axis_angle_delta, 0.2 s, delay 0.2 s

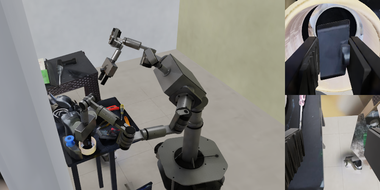R 680 -248 150, 55 12 -83, 21 -98 0, 59. L 816 291 71, 3 -13 -99, -60 -80 8, 24. Base. Camera 742 1562 1246, -16 -81 -56, -98 20 0

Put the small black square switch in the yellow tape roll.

right position: 0.0 0.0 0.0; rotation: 0.30 -0.09 -0.95 0.1; gripper: 5.9
left position: 0.1 -0.2 -1.6; rotation: -0.91 -0.25 -0.33 0.1; gripper: 1.2
base: 0.0 0.0 0.0
